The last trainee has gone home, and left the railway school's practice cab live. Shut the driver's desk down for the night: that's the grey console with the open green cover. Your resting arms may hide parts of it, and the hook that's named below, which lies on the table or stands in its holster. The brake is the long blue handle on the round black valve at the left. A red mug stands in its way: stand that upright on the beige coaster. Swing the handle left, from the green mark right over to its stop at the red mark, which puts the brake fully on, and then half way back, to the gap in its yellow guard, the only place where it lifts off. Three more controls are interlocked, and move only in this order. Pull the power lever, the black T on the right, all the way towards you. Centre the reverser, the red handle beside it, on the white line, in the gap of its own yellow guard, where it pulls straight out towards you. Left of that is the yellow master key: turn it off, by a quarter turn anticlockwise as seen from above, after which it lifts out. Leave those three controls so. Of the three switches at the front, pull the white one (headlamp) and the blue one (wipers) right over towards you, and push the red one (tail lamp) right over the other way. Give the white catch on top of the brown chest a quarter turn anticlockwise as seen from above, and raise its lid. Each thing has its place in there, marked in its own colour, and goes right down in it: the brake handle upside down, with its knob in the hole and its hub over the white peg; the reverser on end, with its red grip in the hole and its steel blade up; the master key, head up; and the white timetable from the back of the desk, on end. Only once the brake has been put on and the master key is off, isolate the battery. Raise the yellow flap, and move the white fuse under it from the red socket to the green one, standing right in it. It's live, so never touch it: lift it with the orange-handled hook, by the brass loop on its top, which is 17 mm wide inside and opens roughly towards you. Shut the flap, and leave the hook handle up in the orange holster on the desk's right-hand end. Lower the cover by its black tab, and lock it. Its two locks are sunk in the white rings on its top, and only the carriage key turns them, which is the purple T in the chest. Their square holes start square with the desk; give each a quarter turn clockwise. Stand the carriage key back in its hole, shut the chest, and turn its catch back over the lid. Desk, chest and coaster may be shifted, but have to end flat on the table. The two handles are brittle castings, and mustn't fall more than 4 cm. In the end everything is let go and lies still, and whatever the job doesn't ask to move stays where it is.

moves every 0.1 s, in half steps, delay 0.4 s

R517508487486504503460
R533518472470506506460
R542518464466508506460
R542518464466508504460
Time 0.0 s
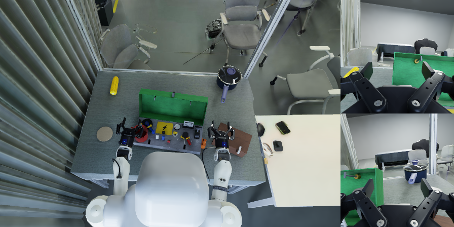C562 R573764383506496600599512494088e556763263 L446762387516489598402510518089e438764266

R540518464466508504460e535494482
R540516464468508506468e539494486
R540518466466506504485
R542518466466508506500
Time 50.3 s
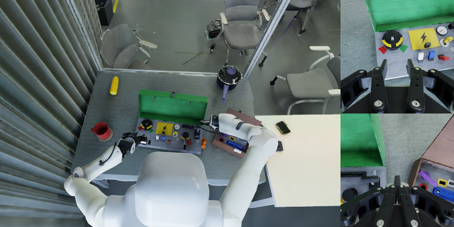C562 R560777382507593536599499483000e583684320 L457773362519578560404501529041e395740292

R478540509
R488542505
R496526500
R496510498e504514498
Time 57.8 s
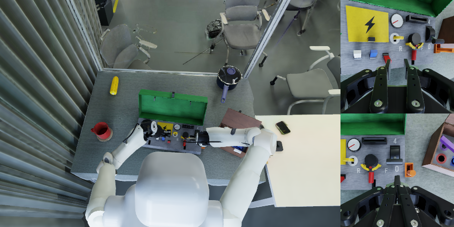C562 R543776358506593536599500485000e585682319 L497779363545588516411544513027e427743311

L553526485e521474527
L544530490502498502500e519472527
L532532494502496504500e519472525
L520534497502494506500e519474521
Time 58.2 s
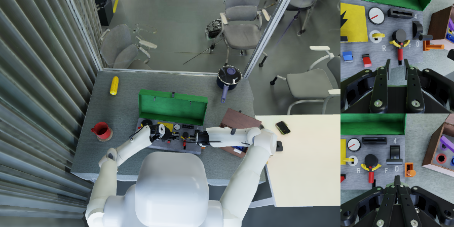C562 R543776358506593536599500485000e585682319 L510782360551585513414548517027e430740315

L508530502502492508500e517476519
L500528506503494510500e515480515
L498520508502494508500e513484511
L500512504502496504500e506490508
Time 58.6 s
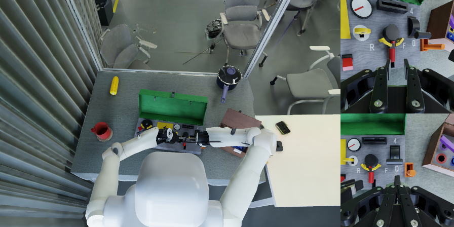C562 R543776358506593536599500485000e585682319 L519789357550585515413548515027e434734320

L500504502e502496504
hold
hold
hold
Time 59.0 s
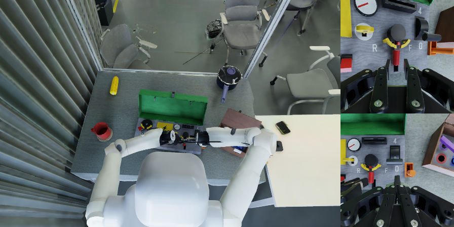C562 R543776358506593536599500485000e585682319 L519794358544588519410543511027e437731323

hold
L504504502
L506510504
L506514502
L506516500
L506516500
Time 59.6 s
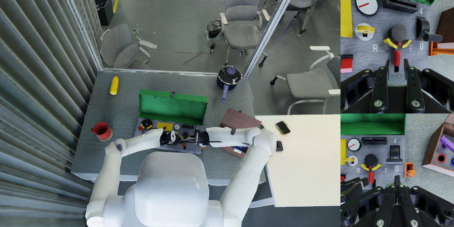C562 R543776358506593536599500485000e585682319 L519794358544588519410543511027e437730323

L506516500
L506516500
L506516500e512494503
L506514500e512492505
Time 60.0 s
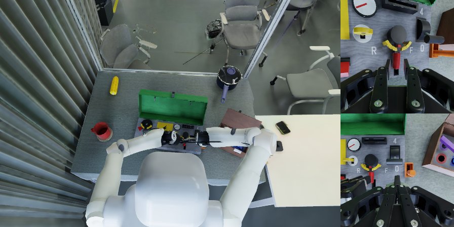C562 R543776358506593536599500485000e585682319 L520796359544588519410543511027e439731323

L504510504
L504506502500500500491
L502502498500500500491
L500502498500500500494
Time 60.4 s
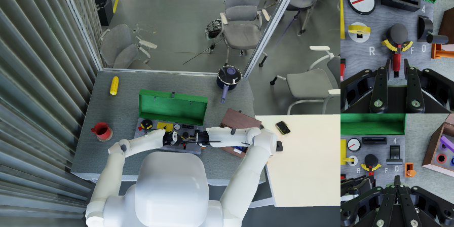C562 R543776358506593536599500485000e585682319 L522799359544588519410543511027e441731322

hold
hold
hold
hold
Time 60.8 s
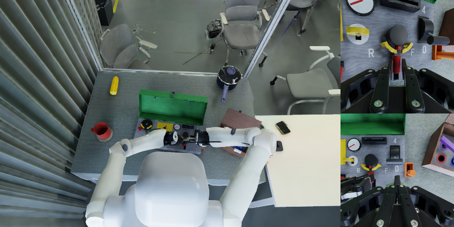C562 R543776358506593536599500485000e585682319 L522800360544588519410543511019e443731323

L502504500
L504508502
L506508500
L504506500
L504504500
L502504500
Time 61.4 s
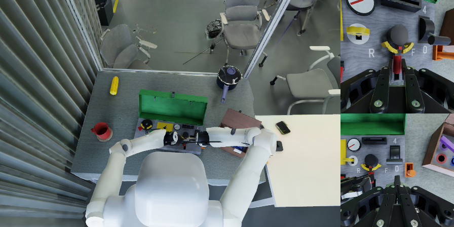C562 R543776358506593536599500485000e585682319 L522801360544588519410543511019e443731323

L502504498500502500482
L502502498500502500482
L502500498500500500485
L502500498500500500485
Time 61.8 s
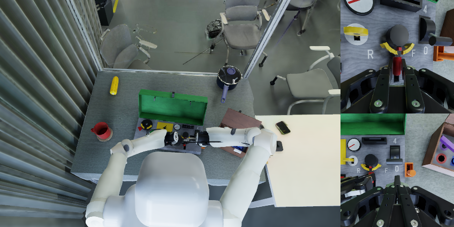C562 R543776358506593536599500485000e585682319 L523802360544588519410543511019e444731322

L500500498500500500485
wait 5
R492452498490506503526 L497500482
R484406499480512507526 L496500466
R477378513482514509520 L494500460
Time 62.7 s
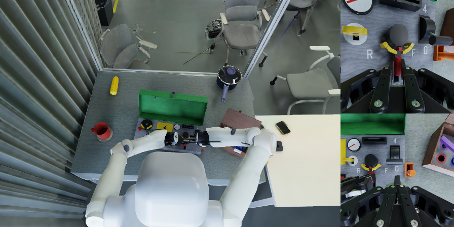C562 R543776358506593536599500485000e585681319 L523802360544588519410543512016e444731322

R481378511480514507505e477402485 L494500458
R479378511480514507500e469402482 L494496466
R479376513484514507500 L497492476
R489428511492508504500 L497474490e489484513
R497476510 L500456498e487472519
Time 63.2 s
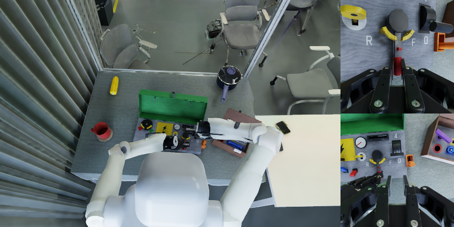C562 R540759355503598520597502476025e584670317 L522802353544588519410542512016e441733321

Re476472497 L499442512520504497490
Re470464496 L501440514536506494490
R502494506 L501452510540506492490
R502496504 L500466506538506492490
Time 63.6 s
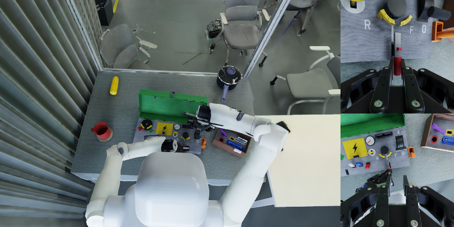C562 R536741357500600510595503469026e579656314 L522799348544588518410543511016e437734320

L498474506536504492490e480494501
Re466466496 L500472508538506492490e484490505
Re460460494 L501468510540506494490
R502494506 L501468510538506494490
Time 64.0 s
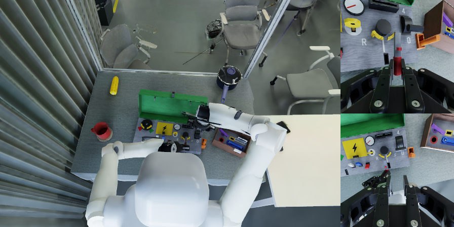C562 R536741357500600510595503469026e576652313 L522788350549579537413543525016e432732321

L500472506536506492490
L500470508538506492490
R478510501e454482506 L500472504538506492490
R454518504e437488515 L502472506538506492490
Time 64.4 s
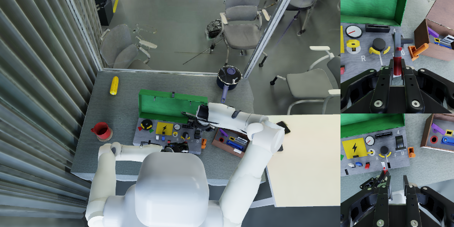C562 R536741357500600510595503469026e572649313 L522782352555563555416538539016e429732321

R452518507 L500474506538506494490e498496502
R458518504 L500472508538506494490e500494504
R466516502 L501468510540506494490
R472514502 L501468510540506492490
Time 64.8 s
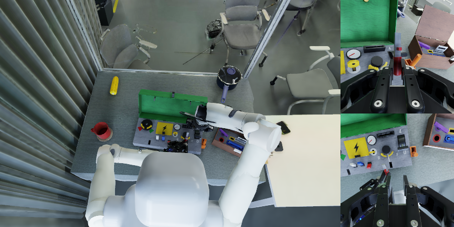C562 R533742357499600510595504468026e568648314 L523776354561542567421530553016e427733320

R484508501e468494504 L502484504522504495490
R494504500e478490499
hold
hold
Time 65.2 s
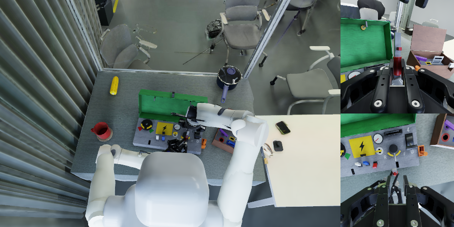C562 R525745358500599510595503469026e561649317 L523769355565518573424518563016e427733320

hold
R502518502
R500536502502500500500
R500540498
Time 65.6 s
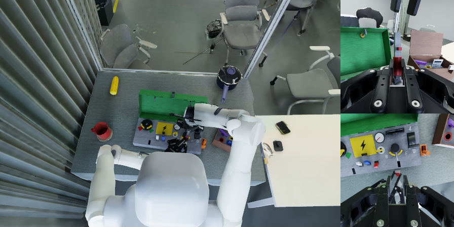C562 R524746358500600510595503469026e558649317 L523768356566514574425516565016e427733319

R500534496
R500528500
R502524502
R502520500
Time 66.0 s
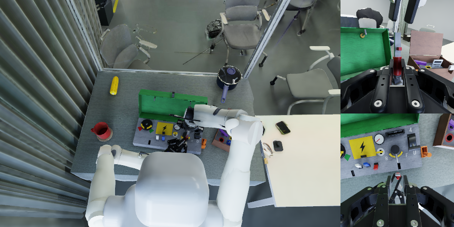C562 R524750359500599511595503469026e557651319 L523768356566513574425516565016e427733319

R500512500
R500512500
R500514502
R500518502
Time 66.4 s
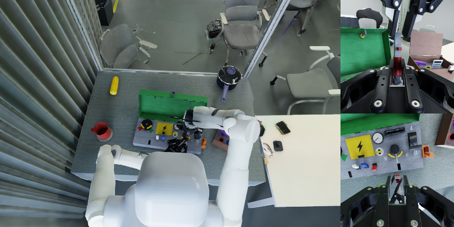C562 R524755359500599511595503469026e557654321 L523768356566513574425515565016e427733319

R500514502
R502508500502500500474
R502504500502500500474
R500502496498500500486e492496498
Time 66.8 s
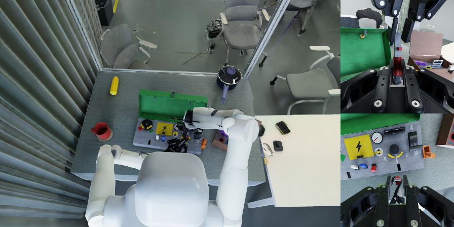C562 R524757359500599511595503469026e557656322 L523768356566513574425515565016e427733319

R500502498498500500489e490496499
R500500498500500500489
R500500498500500500489
hold
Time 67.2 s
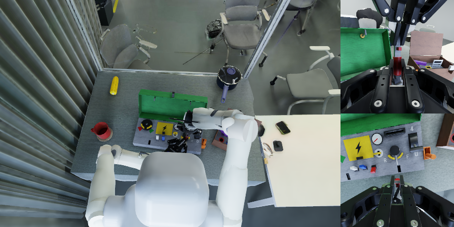C562 R524758359500599512595503469012e556657322 L523768356566513574425515565016e427733319

hold
hold
hold
L498500500500500500524
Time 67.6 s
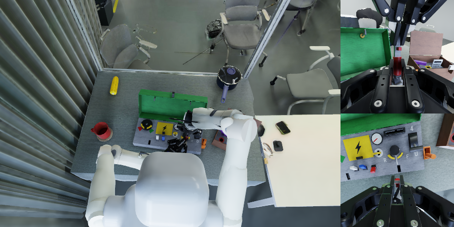C562 R524758359500599512595503469012e556656322 L523768356567513573425515565016e427733319

L498500500500500500524
L498500500500500500519
hold
hold
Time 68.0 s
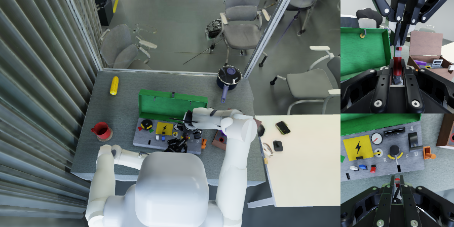C562 R524758359500599511595503469012e556656322 L523768356567513573425515565018e427733319

hold
hold
L472496471498500502500
L445490445
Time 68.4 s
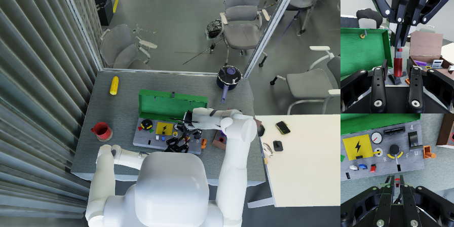C562 R524759359500599511595503469012e556656322 L523768356566513574425515565038e426733319

R544502508 L426500460490494509500
R589504513502502498490 L419508486483490513500
R611512516510508495490 L412508511477488517500
R605518516516508493490 L407508525475484521500
R605524512518510491490e579526484 L406506531475484523500
R605530510519512489490e583536484 L408506531475484523500
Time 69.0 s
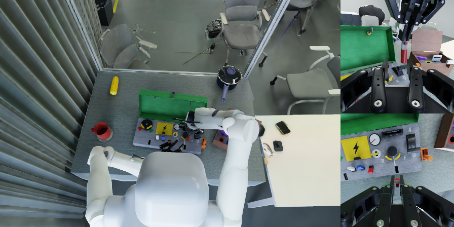C562 R530759360501599512595503470012e559656321 L512767348564519574423515562038e417731318

R603534509520514491490 L408500533477484523500
R603534511522512491490 L408500533477486523500
R603532509522512491490 L406504531475484523500
R600534507519512489490e567550474 L406504531475484523500
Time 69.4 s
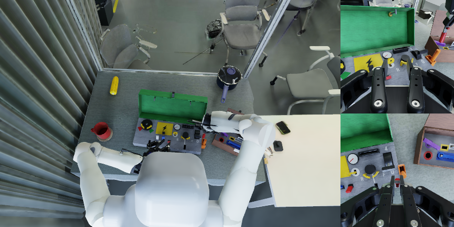C562 R552763364508597524594501465012e572659318 L493770352552543574415515551038e406720319

R578550506514508491490e555564483 L415504529477486519500e482420505
R560566503510508497490 L421502528481486519500e492424506
R530572498504504500490 L439496527487490517500
R512572495 L453498521489492511500
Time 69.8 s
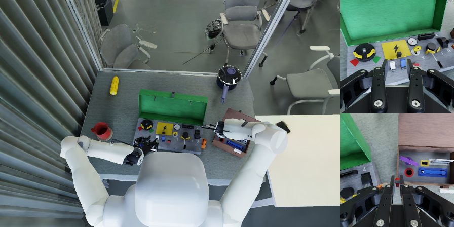C562 R572769368518590539591500458012e584666315 L474772357535565568408508539038e399705321

R500560498 L472500509494496506500
R500548498e500544504 L488500505
R500524498e504528500 Le510484507
R504510496 Le510486507
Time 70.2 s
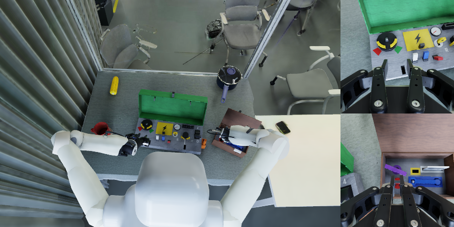C562 R583781369522587544589501455012e590677314 L460773361521577560405502531038e396692321

hold
hold
hold
hold
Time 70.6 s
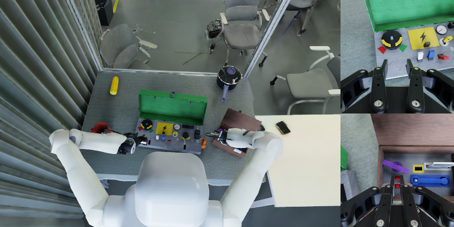C562 R582788368522587544589501455012e590685316 L457773362519578559405501530038e396690321

hold
hold
hold
hold
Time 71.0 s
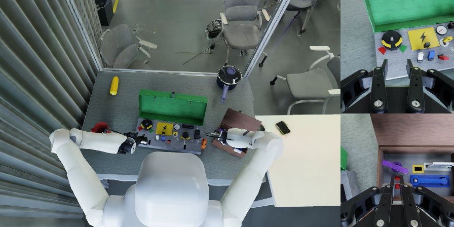C562 R582788368522587544589501455012e590685315 L457773362519578560405500530038e397689321

R498504498496502502490
R498506498492502506490
R496508500
R498510502
R496514500
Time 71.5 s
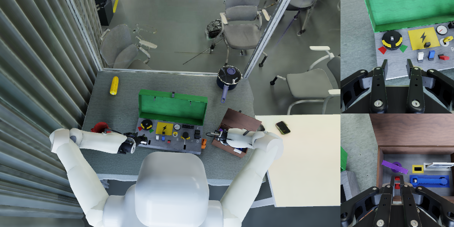C562 R583789368522587543589501454012e590685315 L457773362519578559405500530038e397689322

R498514502
R496514502
R496514500
R496510500
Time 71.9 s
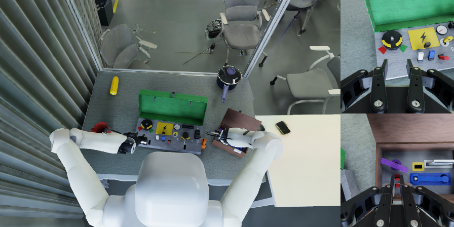C562 R583791368520589540589501454012e590686316 L457773362519578559405500530038e397689322

R498510502
R498512502
R496512500
R496512502
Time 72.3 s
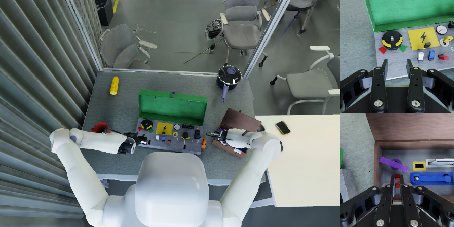C562 R583793368520589540589501454012e589688316 L457773362519578559405500530038e397689322

R496514502
R496510500
R496510502
R496512502
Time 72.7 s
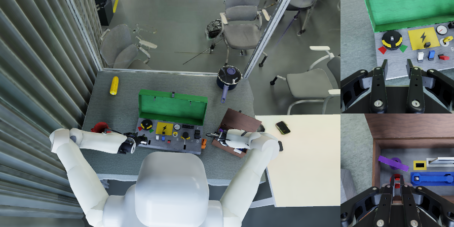C562 R583795368520589541589501454012e588690317 L457773362519578559405500530038e397689322

R496512500
R498512502
R496514502
R496512500
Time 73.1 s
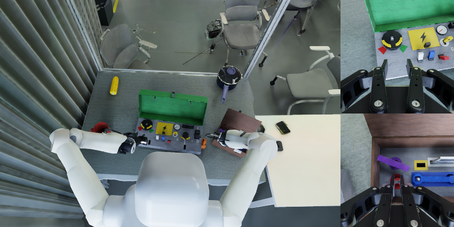C562 R583798368520589541589501453012e588692317 L457773362519578559405500530038e397689322

R496504500
R500500500
hold
hold
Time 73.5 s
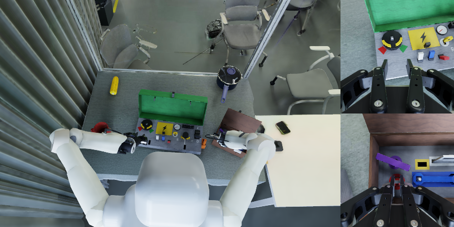C562 R583800368520589541589501453012e587694317 L457773362519578559405500530038e397689322

hold
hold
R500500500500500500514
R500500500500500500511
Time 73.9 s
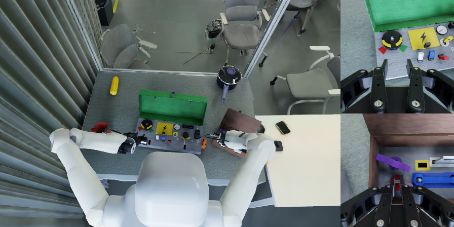C562 R583800368520589541589502454012e587694317 L457773362519578559405500530038e397689322

R500500500500500500509
hold
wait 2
R498456500
R498412500
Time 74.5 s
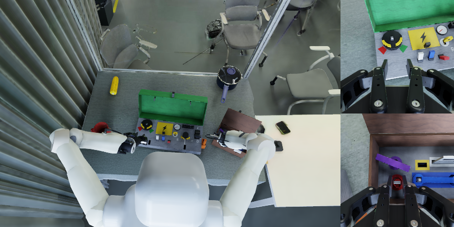C562 R583800368520589541589501454022e587693317 L457773362519578559405500530038e397689322

R478408509502496500524
R454428508502492500524
R420456504500486500516e488478507
R398474507500480500500e475496517
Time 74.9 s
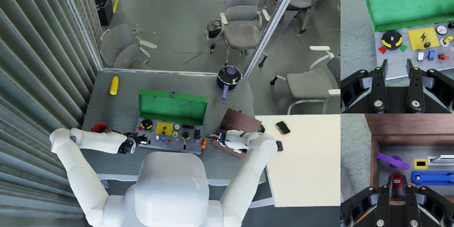C562 R582795367520589540589501454022e588690317 L457773362519578559405500530038e397689322

R384486504498478500500
R384488502498476500500
R380488502500476500500
R384486504500478500500
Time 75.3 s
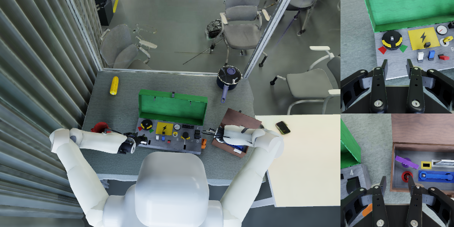C562 R571782368517589542592501460046e587681317 L457773362519578559405500530038e397689322

R380490506498480500500
R382494510498484500500
R383500518500490500500
R385508520
